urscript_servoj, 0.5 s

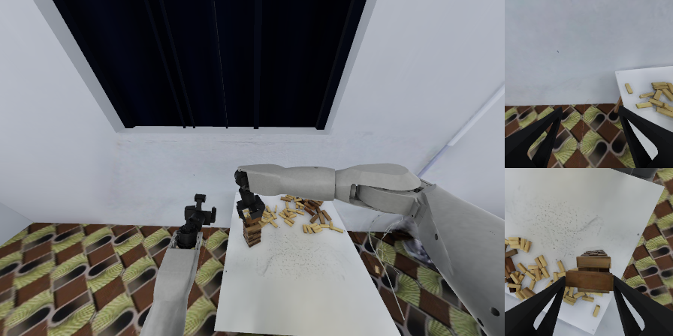R joints -83 -15 102 81 -7 44 93, 524 60 196, -27 -21 -94, -35 93 -11, 71. L joints -8 10 4 -116 1 46 1, 581 303 187, 89 8 -46, 1 -99 -15, 89. Torso joints -485. Base. Camera 154 61 769, 79 1 -61, 1 -100 0
servoj([-1.4462, -0.2612, 1.7813, 1.4052, -0.1145, 0.7603, 1.6258]) # right
rq_move(54) # right
servoj([-0.1416, 0.1819, 0.0641, -2.0242, 0.0251, 0.7956, 0.0228]) # left
rq_move(3) # left
set_torso([-0.485])
set_base([0.000, 0.000, 0.0000])

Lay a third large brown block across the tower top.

servoj([-1.4328, -0.2533, 1.7805, 1.3872, -0.0834, 0.7690, 1.6084]) # right
rq_move(169) # right
set_base([0.000, 0.000, -0.0002])
